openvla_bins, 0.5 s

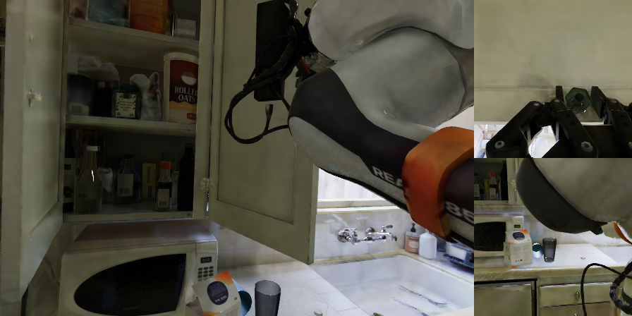R 134 -154 479, 4 0 100, 5 -100 0, 40. Camera 746, 4 -100 -1

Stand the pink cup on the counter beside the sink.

128 128 128 128 128 128 255
